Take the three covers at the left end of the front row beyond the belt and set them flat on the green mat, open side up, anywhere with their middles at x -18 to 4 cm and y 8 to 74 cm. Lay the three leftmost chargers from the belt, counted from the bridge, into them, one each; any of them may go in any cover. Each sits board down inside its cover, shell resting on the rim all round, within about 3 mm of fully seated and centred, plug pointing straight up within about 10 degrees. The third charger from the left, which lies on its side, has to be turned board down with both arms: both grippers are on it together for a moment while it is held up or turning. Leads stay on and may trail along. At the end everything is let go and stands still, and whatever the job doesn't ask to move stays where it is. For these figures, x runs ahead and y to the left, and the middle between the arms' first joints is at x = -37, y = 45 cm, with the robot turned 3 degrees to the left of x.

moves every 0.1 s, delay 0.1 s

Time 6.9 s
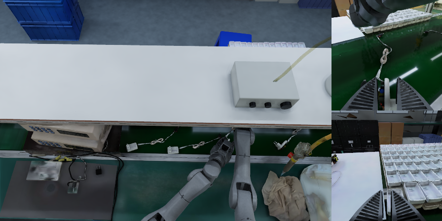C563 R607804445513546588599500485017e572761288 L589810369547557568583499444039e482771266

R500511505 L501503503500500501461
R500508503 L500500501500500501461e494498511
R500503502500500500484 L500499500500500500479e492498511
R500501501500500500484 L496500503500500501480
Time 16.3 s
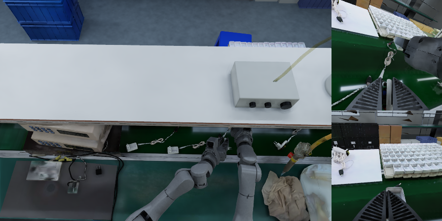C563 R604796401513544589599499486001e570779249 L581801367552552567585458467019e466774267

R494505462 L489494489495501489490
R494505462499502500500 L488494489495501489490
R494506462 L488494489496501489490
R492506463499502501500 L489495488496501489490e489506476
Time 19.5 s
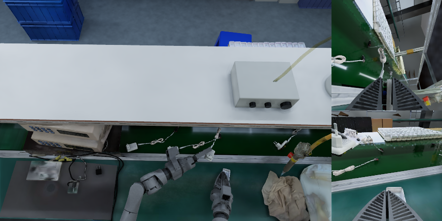C563 R577812325522547586597501475001e555745170 L557790349583520551529405489019e442779234

R502502500
R502500501
R502500500
R502500500
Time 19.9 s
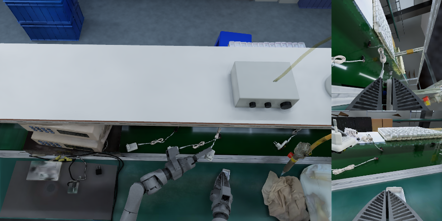C563 R577813325522546586597501475001e555745171 L557790349583520551529405489019e442779234

R502499500
R502499500
R502500500
R502500500
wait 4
R500499500500501500519
R500499500500501500519
R499500500500500501515
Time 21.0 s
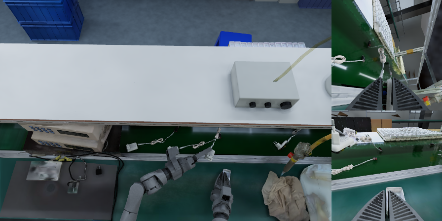C563 R578813325523546586597500474011e555745171 L557790349583520551529405489019e442779234

hold
R499493500
R499486500
R497482499500497500500
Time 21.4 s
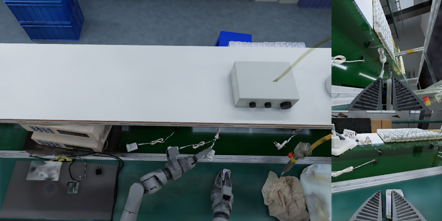C563 R578811326523546586597500474019e555744170 L557790349583519551529405489019e442779234

R497479499500493500500
R497480500500487500500
R495482499500483500500
R494484499501481500500
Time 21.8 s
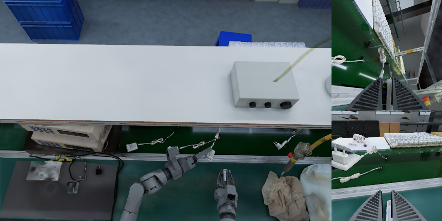C563 R578802327512544589599501486019e561742168 L557790349583519551529405489019e442779234

R493486499501480501500
R492485500501480501500
R492483501501481500500
R493484501501481500500
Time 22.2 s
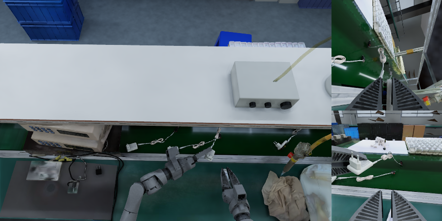C563 R576796327488543589599501513019e574743167 L557790349583519551529405489019e442779234

R493486501501481500500
R494487502501481500500
R494487503502481501500
R495487504502481501500
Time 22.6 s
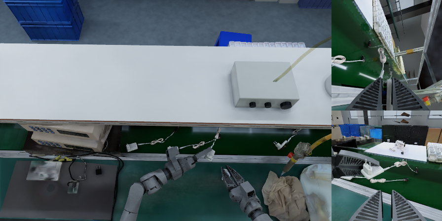C563 R574790327464542583592501539019e589746172 L557790349583519551529405489019e442779234

R495486505502481501500
R495487506502480501506
R496488506502480501506
R498488507503481501506
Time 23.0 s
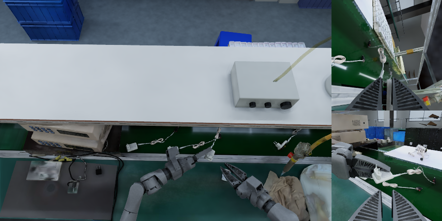C563 R572786328442540571578502563022e604750183 L557790349583519551529405489019e442779234

R498488507503481502500
R498489508503481502505
R497490508502481501500
R498489508503481501506
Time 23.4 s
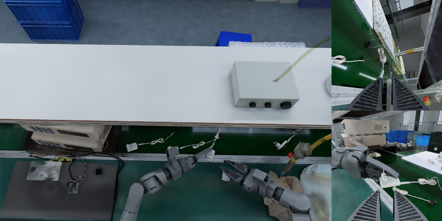C563 R571783329424537554558502581028e616753199 L557790349583519551529405489019e442779234

R498488508503481501500e531488549
R500490507502489501500e522487530
R502496504501497499500
hold
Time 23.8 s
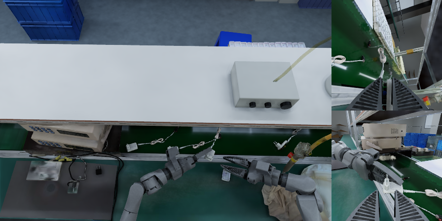C563 R570780331415535539542501591032e626751214 L557790349583519551529405489019e442779234

hold
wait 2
R495500503
R491500505
R484502507500500499500e507491503
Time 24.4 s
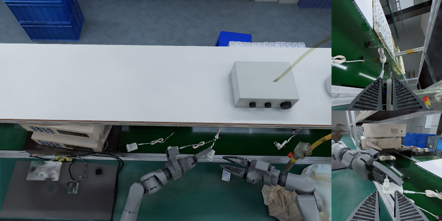C563 R569780332415534539542500591032e626750214 L557790349584519551529405489019e442779234

R481503510e509489504
R485505504
R488503504500500499500
R487502505
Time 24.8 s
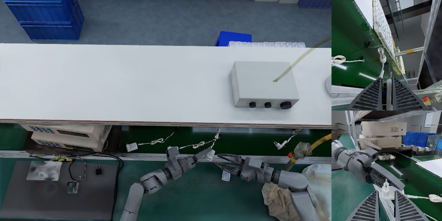C563 R564781335415535540542500591032e628748216 L557790349584519551529405489019e442779234

R489503504
R492504504e504496504
R493504504e504495503
R493503502
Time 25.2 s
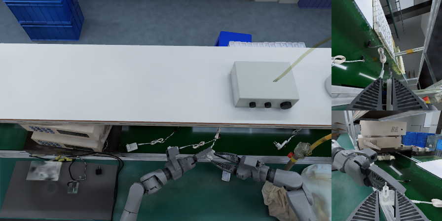C563 R560782337416536540543500590032e629748217 L557790349584519551529405489019e442779234

R494502501
R495500502
R496500502
R495501502
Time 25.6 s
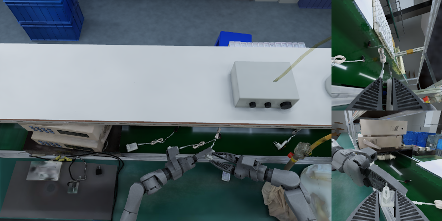C563 R558783338416536540543500590032e629747218 L557790349584519551529405489019e442779234

R495501502
R497500501500500500469
R499500501500500500469
R500501500500500500488
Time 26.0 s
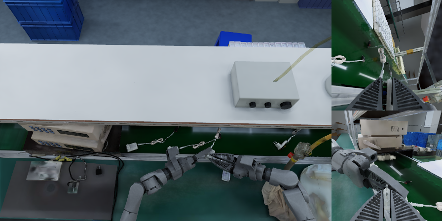C563 R556783338415536540543500591013e629748218 L557790349583519552529405489019e442779234

R500501500500500500488
R500501500499500500488
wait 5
L500500500500500500528
L500500500500500500528
L500500500500500500524
hold
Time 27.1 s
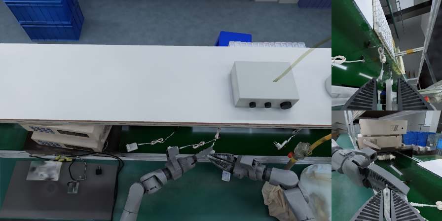C563 R557784338416536540543501590013e630748218 L557790349583519552529405489043e442779234

L494499496
L488497492
L479497487
L475497484
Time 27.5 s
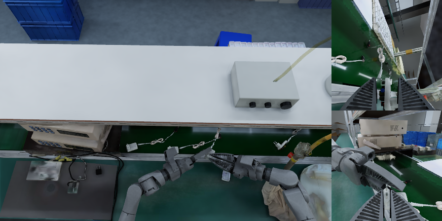C563 R557784338416536540543501590013e630747218 L554788347584519552528405488044e440778231

L478500485503501503500
L483503488505502506500
R503502498501499499490 L486505491509504510500
R506503496501499498490 L488504493512506512500
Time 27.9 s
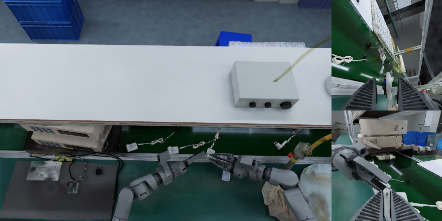C563 R557784338415536540543500591013e630747218 L546787342584520551533407483044e433775227

R511507492501498496490 L489504495513507514500
R514510488501496494490 L489504497514507514500
R515512487501496494490 L490503497515507514500
R515511488501496494490 L491504497514507514500
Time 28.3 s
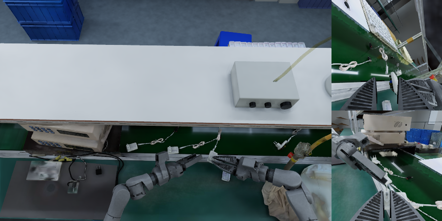C563 R560786335416540537539497592013e630746217 L542789340584526547546419463044e425772230

R515511487501496494490 L492503497514507513500
R516511488501496494490 L491504498514507513500
R516512487501496494490e508486497 L491503499514506514500
R516511488501496494490e509483497 L492502500515506514500
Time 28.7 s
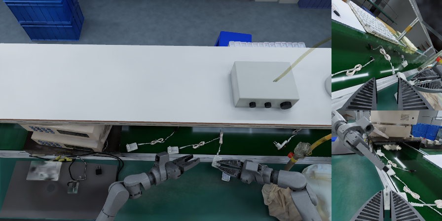C563 R566790330417546533534493594013e631744216 L539791338584532545554437444044e416767234

R515512486501496494490 L493501499515507513500
R514511486501496495490 L492502499514507513500
R515512487501496495490 L492502500514507513500
R516512488501496494490e506486498 L493502500515507513500
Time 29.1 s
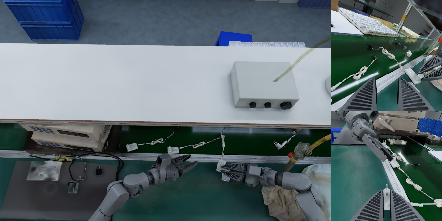C563 R572794325419552529528490596013e633740216 L536792337581539543557461428044e409762239

R510507493501498496490e507484499 L495500501509504508500
R507509491 L496499500508503507500
R508508492 L495500501509504508500
R509507493 L495500501509504508500
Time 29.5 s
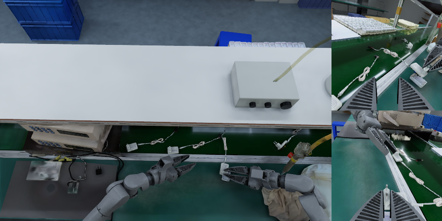C563 R575797322421555527525488596013e635736215 L534793336579543544556478420044e405757242

R506506494e503492499 L496499502506502505500
R505506494e504490500 L498499501505502504500
R505505495 L498499502505502504500
R505504496 L498498502505502504500
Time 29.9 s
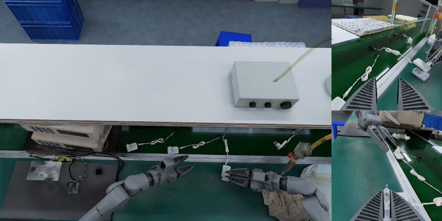C563 R578799320421555527525488596013e635734214 L533794336577545544554489417044e402754244

R504503497 L498498502505502503500
R503504496 L498498501505502503500
R503504495e502494500 L498499501505502503500
R504504495e503493500 L498499501504502503500
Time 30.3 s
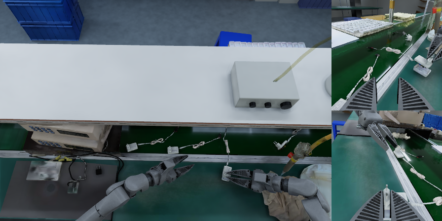C563 R579800319421555528525488596013e635734213 L533794336577546545552496415044e401752246

R503502498 L499498501503501502500
L499497502
L499498502
L499499503
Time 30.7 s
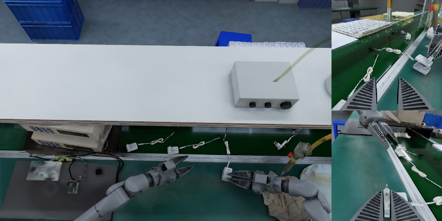C563 R580801318421555527525488596013e636733213 L532794335576547545551499414044e400751246

L499499503
L499499503
hold
hold
hold
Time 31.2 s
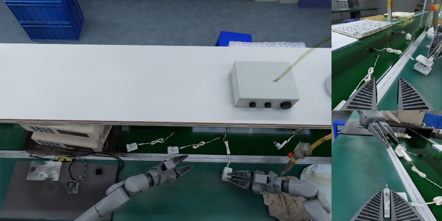C563 R580801318421555527525488596013e636733214 L532794336576546545551500414044e400751246

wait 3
R500502499500499501490
R501504499500498501490
R500505500
R500504501
R499504500
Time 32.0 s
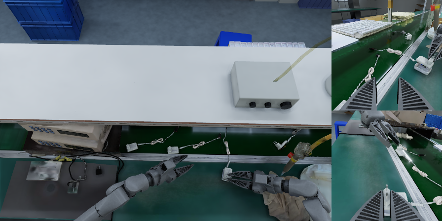C563 R580803318420554526523488596013e636733215 L532794336576546545551500414044e400751246

R499503501
R499504500
R500505500
R500504500
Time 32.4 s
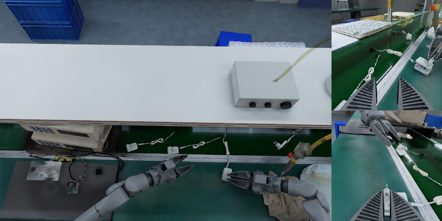C563 R580804318420554526523488596013e636733216 L532794336576546545551500414044e400751246

R500504501
R500506500
R500504500
R499503500
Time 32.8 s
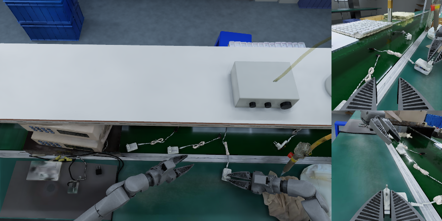C563 R580806318420554526524488596013e636734216 L532794336576546545551500414044e400751246

R499505500
R500504499
R500502500
hold
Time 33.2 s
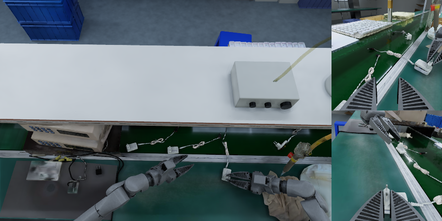C563 R580807318420554526524488596013e636734216 L532794336576546545551500414044e400751246

hold
hold
hold
hold
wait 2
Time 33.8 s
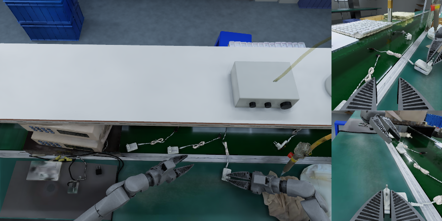C563 R580807318420554526523488596013e636734217 L532794336576546545551500414044e400751246

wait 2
R500500500500500500522
R501500500500500500522
R500499500500500500520
R500497500
R501498500
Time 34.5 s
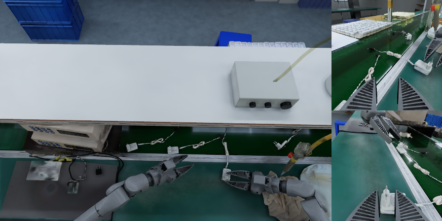C563 R580806318420554526523488596033e636734217 L532794336576546545551500414044e400751246

hold
R501501498
R501501498
hold
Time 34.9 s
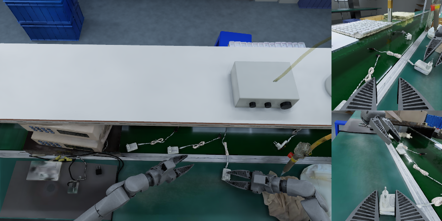C563 R580806318420554526523487596034e636734217 L532794336576546545551500414044e400751246

hold
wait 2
R505495499 L497500500500499500500
R510490497 L494501500
R516485497 L489503500499497501500
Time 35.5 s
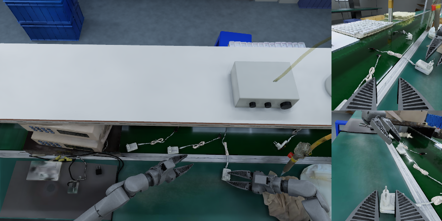C563 R581805318420554526523487597034e636733216 L531794337576546546552500414044e400751246

R519482497 L486504499499497501500
R517486508500507501500 L485505498498497500506
R513491517500514502500 L486505498498497500506
R508496524499518503500e498495484 L486506497498496500506
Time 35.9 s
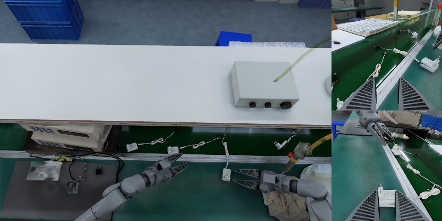C563 R588798320422554531529487595034e636733213 L525795338573548549556501417048e398749242

R506500529499519503500e498495486 L485505498498496500500
R504502530499519503500 L486505497498497500500
R504500532500519504500 L486505498499497501500
R505499533500519504500 L486505498499497501505
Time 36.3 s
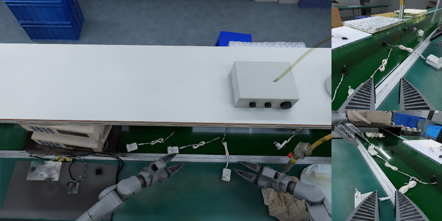C563 R592798332431551551553489584034e634732208 L519796339569549553560500420051e396747238

R504500533499519503500 L486504498499496500505
R503500532499519503500 L486505498498496500505
R503501532500519503500 L486505497498497500500
R504500533500519503500 L485505498498497500500
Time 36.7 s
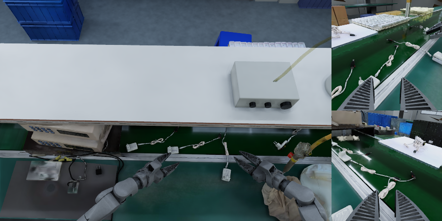C563 R595798346445549568575491566034e633734205 L512798340566550556565501424056e395745233

R504497535500519504500 L486505498498497500500e501499486
R503497535500519503500 L486506498498496500505e502500486
R503497535501518503500 L485507498499496501505
R503496536501518503500e496519516 L484506499499496501505
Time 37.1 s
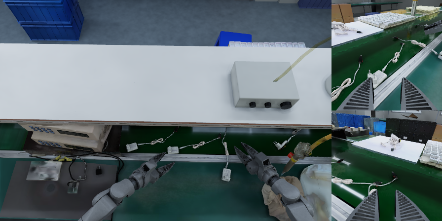C563 R598799359464547581590495543034e632737207 L506799340563551559568500427059e395744229

R505494538501518502500e495522521 L485504500499496500500
R505491539502519502500 L485504499499496500500
R506490539502519503500 L485505499498496500500
R506489540502515502500 L491504499
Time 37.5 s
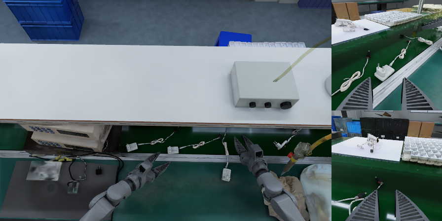C563 R601801372486547587599499517034e630745215 L499800341559552562572501431062e395742225

R508487542503512501500 L497503498
R510488542503508500495 L499503498
R511489541502506501495 L499502498
R513491540501506501493 L500502498
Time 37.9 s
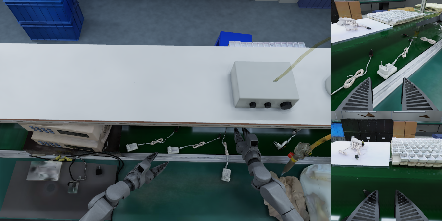C563 R604800386498547588600500502030e628752228 L498801341558553562573500432062e395742224

R513492540501506500500 L500501498
R512492540502506500495 L500501498
R513491540502505500500
R513493539502505500495
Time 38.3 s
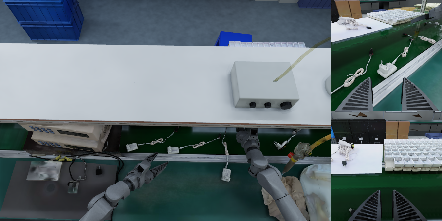C563 R609801399505547588600500494022e624758241 L498801341558553562573500432062e395742224

R513493539502506500500
R511494538501504500500
R510494539
R506494525
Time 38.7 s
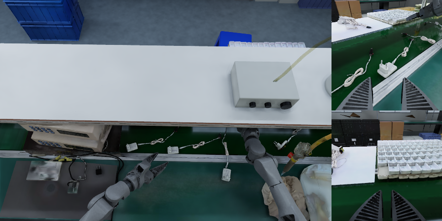C563 R614801413510546588599500489018e618761254 L498801341558553562573499432062e395742224

R505494522
R505498523
R505497524
R503496515
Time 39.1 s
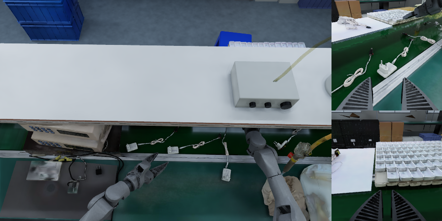C563 R616801422510546588599500489018e615761262 L498801341558553562573499432062e395742223

R502497512
R502499512
R502498512
R502497511
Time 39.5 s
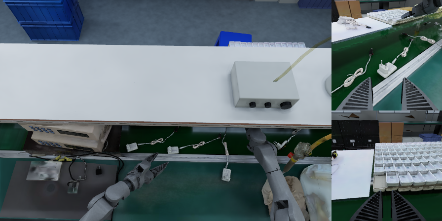C563 R617801426510546588599501488018e613760266 L498801341558553562573499432062e395742223

R501497509
R501498508
R501498507
R501498507
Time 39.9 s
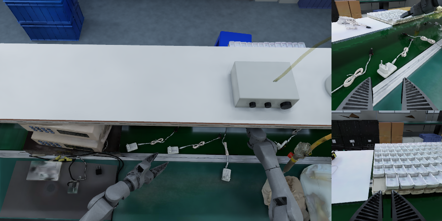C563 R618801429510546588599501488018e612760269 L498801341558553562573499432062e395742223

R501498507
R500498505
R500497504
R500497503
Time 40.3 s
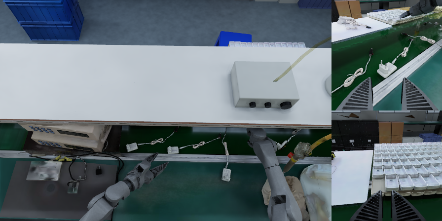C563 R619801431510546588599501488018e611759271 L498801341558553562573499432062e395742223

R500497502
R500497502
R500497501
R500497501
R500498501
hold
